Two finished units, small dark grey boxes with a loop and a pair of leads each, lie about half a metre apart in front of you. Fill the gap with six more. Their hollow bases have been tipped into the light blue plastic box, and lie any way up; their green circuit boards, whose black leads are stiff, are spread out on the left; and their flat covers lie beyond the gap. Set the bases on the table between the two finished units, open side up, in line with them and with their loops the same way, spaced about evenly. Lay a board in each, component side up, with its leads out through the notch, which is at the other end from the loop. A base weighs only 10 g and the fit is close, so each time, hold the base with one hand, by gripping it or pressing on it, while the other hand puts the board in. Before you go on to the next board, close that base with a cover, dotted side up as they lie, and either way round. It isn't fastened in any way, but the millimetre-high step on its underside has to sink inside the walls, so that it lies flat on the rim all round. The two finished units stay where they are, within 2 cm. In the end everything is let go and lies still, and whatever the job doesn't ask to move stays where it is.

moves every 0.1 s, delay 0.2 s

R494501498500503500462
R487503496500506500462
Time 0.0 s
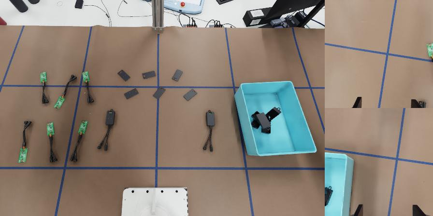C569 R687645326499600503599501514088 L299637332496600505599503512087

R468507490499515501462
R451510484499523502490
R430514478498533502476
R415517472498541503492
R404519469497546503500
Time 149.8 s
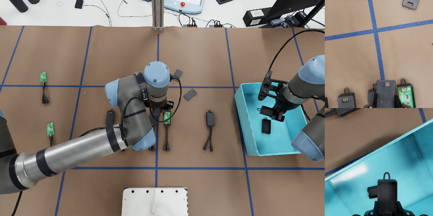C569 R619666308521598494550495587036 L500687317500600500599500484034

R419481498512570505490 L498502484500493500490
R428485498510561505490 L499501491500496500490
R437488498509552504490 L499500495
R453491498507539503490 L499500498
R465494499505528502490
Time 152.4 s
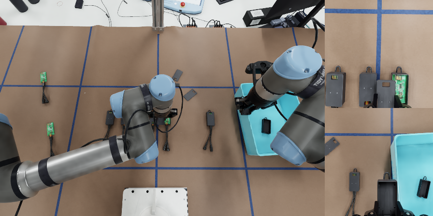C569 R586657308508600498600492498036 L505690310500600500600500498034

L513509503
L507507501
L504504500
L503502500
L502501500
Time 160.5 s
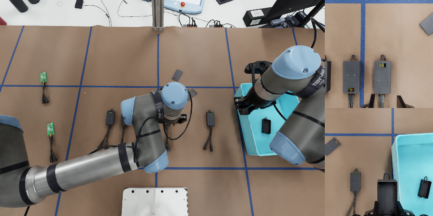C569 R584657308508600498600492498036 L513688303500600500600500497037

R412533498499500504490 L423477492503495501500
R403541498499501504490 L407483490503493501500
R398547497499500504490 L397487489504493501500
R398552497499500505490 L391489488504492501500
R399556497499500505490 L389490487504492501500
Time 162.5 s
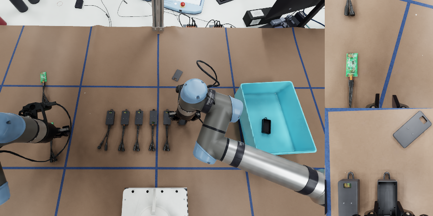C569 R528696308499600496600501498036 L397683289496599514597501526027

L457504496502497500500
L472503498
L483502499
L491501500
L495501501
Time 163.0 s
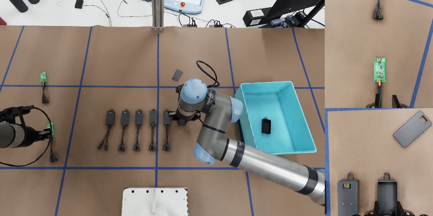C569 R528696308499600496600501498036 L381684287495599516596500529027

L497501501
L498501501
hold
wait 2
R500499499500500500514 L499506501
R500499500500500500513 L499511500
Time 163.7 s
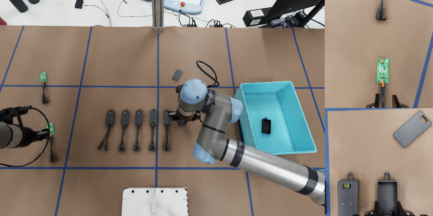C569 R528696308499600496600501498036 L379684287495599516595500530027

R500499500500500500513 L499522500
R500500500500500500513 L500531499
R500499500500500500510 L501532499
L501530499
R500495500 L502524499
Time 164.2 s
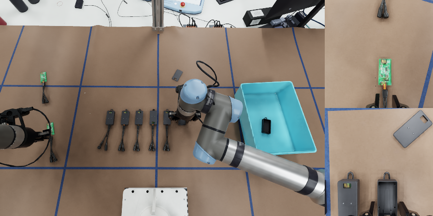C569 R528696308499600496600501498049 L378689287495598517595500530027

R500491500 L502518499
R500479500 L503512499
R500469501 L503507499
R501464505502500499500 L503504499
R502463508503500499500 L502502500
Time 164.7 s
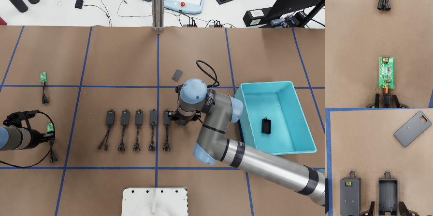C569 R528694307499600496600501498049 L378696287495598517595500530027

R502469509504500499500 L502501500
R502475510504500499500 L502500500
R501484508503500499500
R501490506
R501494505
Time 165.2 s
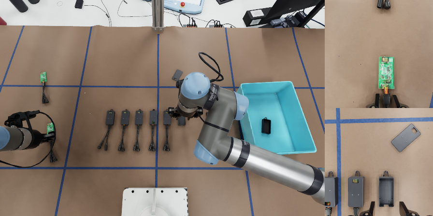C569 R528685309500600499600500498049 L379697287495598517595500530027

R501496504
R501497503
R501498503
R501498502
R501499502
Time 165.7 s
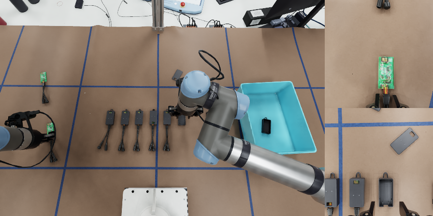C569 R528683310500600500600500498049 L379696287495598517595500530027

R501499502
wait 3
R500501504500498503460 L500500500500499500472
R500502506499496506460 L500500500500499500472
R499506512498491513460 L500500500500499500472
R500510517496486519490
R499513523495482525467 L500500500500500500486
R499515526494479529482 L500500500500500500488
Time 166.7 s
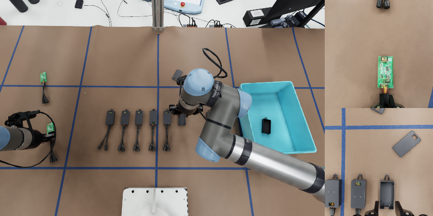C569 R528683312495600499600505501026 L379696287495599517595500530013

R499515528494477531492 L500494500500500500488
R500515529494476532492 L500487500500500500488
R501519525495479528500 L501471500
R501523521496482524500 L501456501
R501523513497487517500 L525455503500502501490
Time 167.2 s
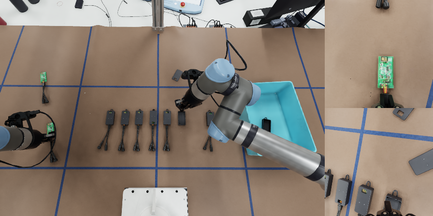C569 R526688320468594490592534521000 L380695287495599516595500531012

R501523508498492510500 L548459505500503501490
R501519503499495506500 L573470507500505500490
R501515501499498503500 L591479509500506500490
R501511500 L601486510500507500490
R500509500 L607489510500508500490
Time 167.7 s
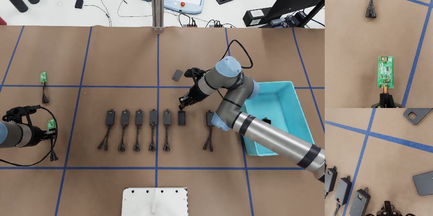C569 R527694324454587482581549531000 L389684288495599516596500529012

R500506499 L609492510500508500490
R500504498 L611493510500508500490
R499503498 L611496510500508500490
R499502498 L610498511500508500490
R499502498 L611500511500508500490
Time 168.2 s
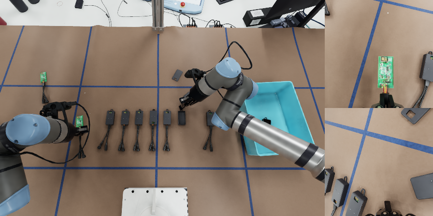C569 R527696325453586482581550531000 L421681291497599517598500521012

R499502498 L611502511500508501490
R499502498 L611504511500508501490
R499502498 L611506511500508501490
R499502498 L611508510500508500490
R500502498 L611510510500508500490
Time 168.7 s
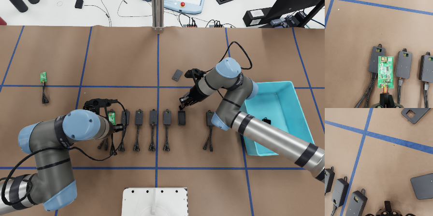C569 R527696325453586482581550531000 L455681294498599517599500513012

R500502498 L611511510501507500490
R500502498 L610512511501507500490
R500502498 L604512510501507500490
R500502498 L599512510500507500490
R500502498 L585510508500506500490
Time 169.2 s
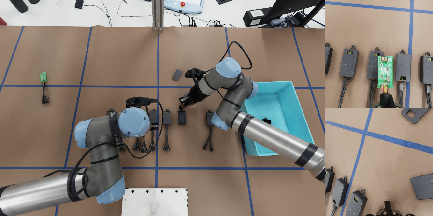C569 R527696325453586482581550531000 L488684296499599517600500506012

R500502498 L573509507500505500490
R500502498 L555507505500504501490
R500502498 L541505504500503501490
R500502498 L526504503
R500502498 L515502502
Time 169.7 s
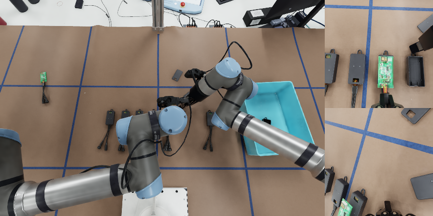C569 R527696325453586482581550531000 L513687298500599517600500500012

R500502498 L508502501
R500502498 L504501501
R500502498 L502501501
R500502498
R500502498
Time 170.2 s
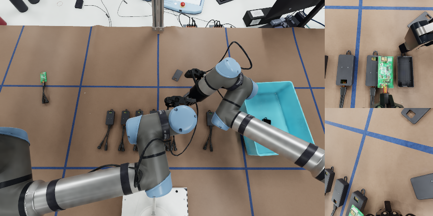C569 R527696325453586482581550531000 L518687299500599517600500499012

R500502498
R500502498
R500502498
R500502498
R500502498
R500502498
R500502498 L504500500500500497490
R500502498 L508500501501500495490
R500502498 L518501502501500490490
R500502498 L526503503502501486490
R500502498 L531504503502501484490
R500502498 L532504503502501483490
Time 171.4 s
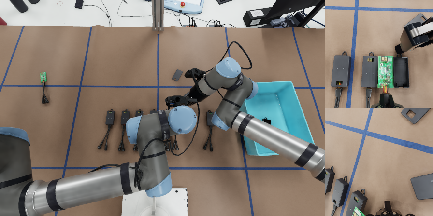C569 R527696325453586482581550531000 L520687299504598518600496498012

R500502498 L525506501502500486490
R500502498 L516508499501500490490
R500502498 L508508498500500494490
R500502498 L502508498500500497490
R500502498 L500508498
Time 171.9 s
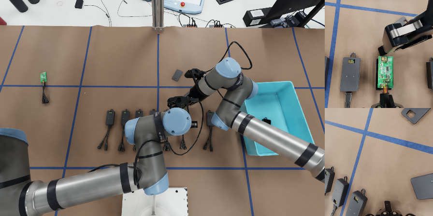C569 R527696325453586482581550531000 L529688300519596520598481497012

R500502498 L498507498
R500502498 L498507498
R500502498 L497506498
R500502498 L497506498
R500502498 L497506498
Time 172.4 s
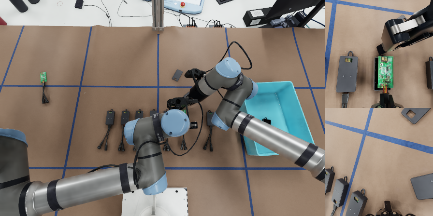C569 R527696325453586482581550531000 L529690300521596520598479497012

R500502498 L497506498
R500502498 L497506498
R500502498 L497506498
R500502498 L497506498
R500502498 L497506498
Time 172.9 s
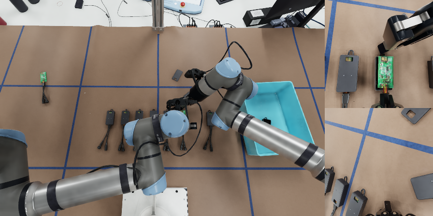C569 R527696325453586482581550531000 L529691299521596520598479497012

R500502498 L497506498
R500502498 L497506498
R500502498 L498505499
R500502498 L498505499497500500490
R500502498 L498504499496500500490
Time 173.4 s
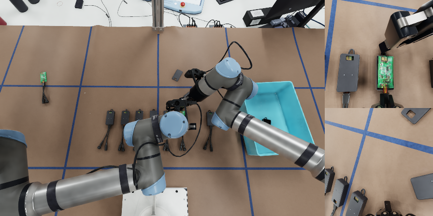C569 R527696325453586482581550531000 L529692299521596520598479497012

R500502498 L498503499494500501490
R500502498 L499502501494500502490
R500502498 L500501502495500506490
R500502498 L500501502495500510490
R500502498 L500500502497500509490
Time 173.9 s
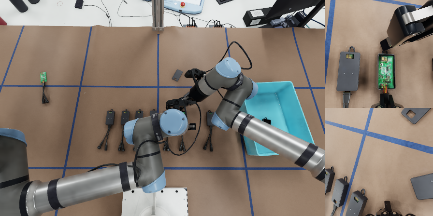C569 R527696325453586482581550531000 L528693298521597516598479498012

R500502498 L499500501498500507490
R500502498 L499500501499500504490
R500502498
R500502498
R500502498
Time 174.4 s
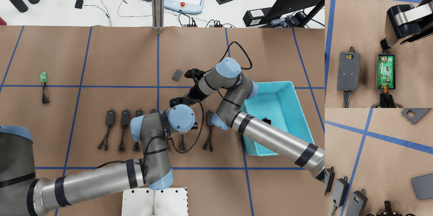C569 R527696325453586482581550531000 L529694298513598513599487498012

R500502498
R500502498
R500502498
R500502498
R500502498
R500502498
R500502498
R500502498 L500500501500500500514
R500502498 L500500501500500500514
R500502498 L500500500500500500514
R500502498 L500500500500500500514
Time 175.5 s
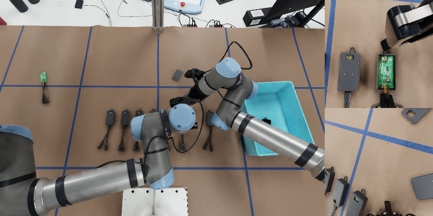C569 R527696325453586482581550531000 L528694299513598512599487498012

R500502498 L500500500500500500507
R500502498 L501500499
R504497499 L501493499
R508492501 L501486499
R523480506 L494469500
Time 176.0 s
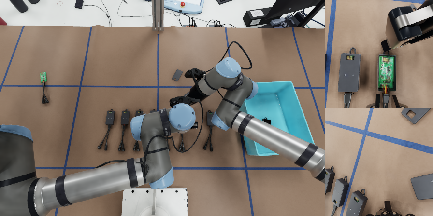C569 R527696325453586482581550531000 L528694299513598512599488498026

R539470511 L488453501
R557460518500501498500 L461455504499500501500
R572453523500503497500 L436461507498500502500
R550456541498516488500 L415471509497500503500
R525462558496528479500 L401478510496500503500
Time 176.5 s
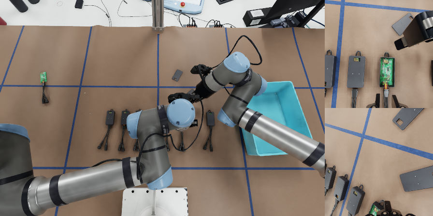C569 R535690327453587482581550531001 L525685300512598512599488498026

R490476570495540471500 L394482511496500503500
R463489578496548466500 L390484511496500503500
R449501576498550467500 L388485512496500503500
R444510572500550468500 L388485512497500503500
R447514559501544472500 L388485512497501503500
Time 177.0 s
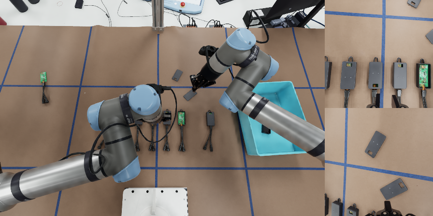C569 R540680345469595490595531503000 L496678304509599509600491499026

R453515550502538476500 L388485512497501503500
R464513537502529482500 L388485512496501503500
R473510526502521487500 L388485512496500503500
R482507516501513492500 L388485512496500503500
R489505508501508495500 L388486512496500503500
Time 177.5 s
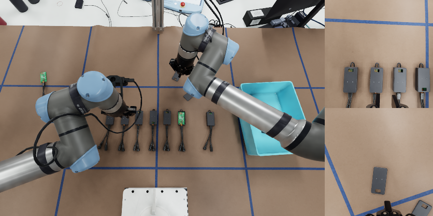C569 R526684363495600499592505461000 L462674308505600506600495499026

R494504503500504497500 L394486511497500503500
R497503500 L401487510497500503500
R498502499 L415488508498501502500
R498502498 L427490507498501502500
R498502498 L445492505
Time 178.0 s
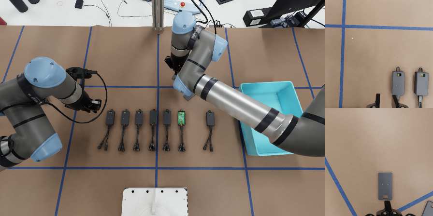C569 R523685367500600500588500453000 L429670313502600502600498499026

R499502498 L459494504
R499502498 L475496502
R499502498 L486497501
R499502498 L493498500
R499502498 L497498499
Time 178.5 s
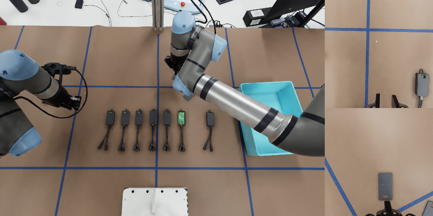C569 R522685367500600500588500452001 L413668315500600500600500498026

R499502498
R499501498
hold
hold
hold
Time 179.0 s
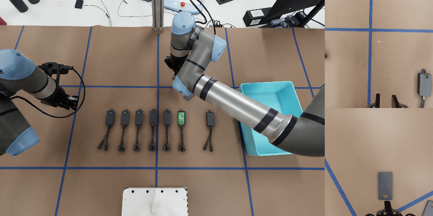C569 R522685367501600500588499452001 L412668315500600500600500498026

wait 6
R503504504500500500540
R504508507500500500540
R508517513500500500540
R509525518500500501540
R508527517500500501529
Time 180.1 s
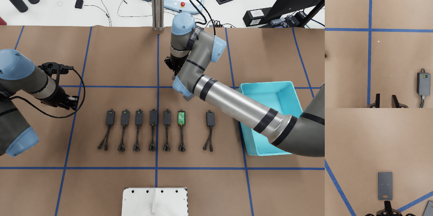C569 R523686367501600500588499453008 L412667315500600500600500498026

R506529513500500501514
R504524508
R502519505
R500514502
R498510500
